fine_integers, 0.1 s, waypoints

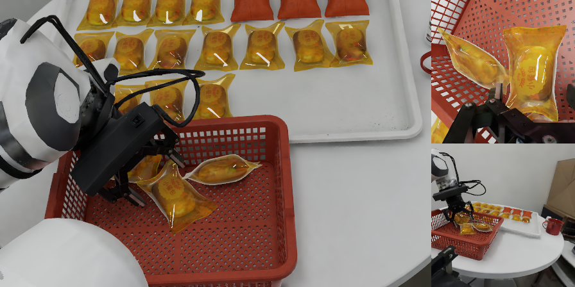R 466 84 45, 9 -42 -90, -66 65 -36, 77. Camera -97 -209 855, 61 21 -76, 19 -97 -12
46634,8366,4543,10972,-27884,6609,7682

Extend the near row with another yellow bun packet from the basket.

46981,7950,3138,11150,-27869,6630,2340
